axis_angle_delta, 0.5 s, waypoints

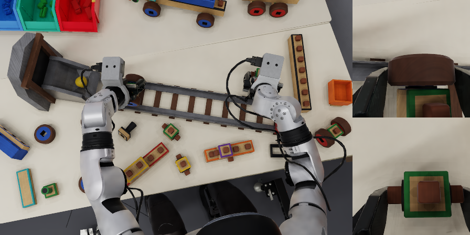R 395 -215 39, 62 -27 -73, -39 -92 1, 57. L 437 125 52, 56 -43 -71, -31 -90 30, 52. Camera 138 62 822, 23 -4 -97, -17 -98 0

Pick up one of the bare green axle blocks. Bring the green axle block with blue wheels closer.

right position: 0.0 0.0 0.0; rotation: -0.09 0.24 0.97 0.1; gripper: 1.7
left position: 0.0 0.1 -1.3; rotation: 0.97 0.05 -0.25 0.6; gripper: 1.0
